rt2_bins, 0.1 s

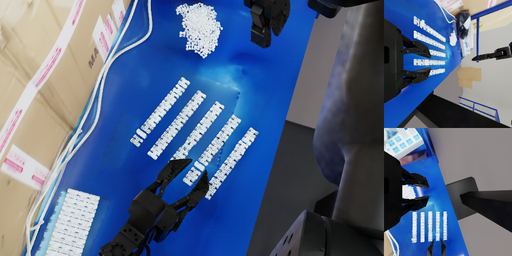R 127 -213 151, -17 5 -98, 32 95 0, 25. L 187 51 36, -30 -86 -41, -95 32 0, 33. Camera 131 246 987, 9 -27 -96, -95 -32 0

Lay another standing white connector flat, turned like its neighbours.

0 128 128 128 128 128 128 187 128 128 128 128 128 128 169
